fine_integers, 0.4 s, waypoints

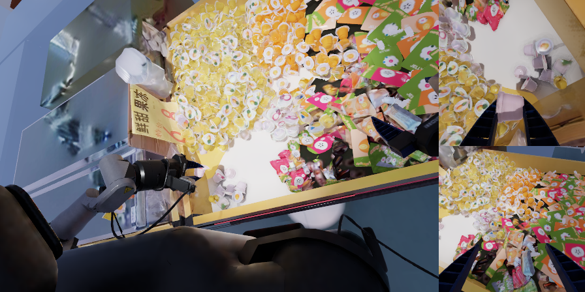R 243 -417 364, 77 30 -57, 36 -93 -1, 102. L 300 141 201, 11 -34 -93, -79 54 -29, 31. Camera 75 -272 853, 37 41 -84, -17 -86 -49
24274,-41712,36353,-25875,-4753,-13581,10220,29984,14129,20060,13759,-27047,5514,3093

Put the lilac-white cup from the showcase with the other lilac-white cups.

24274,-41712,36353,-25875,-4753,-13581,10220,29538,7645,7984,13232,-28540,37,2361
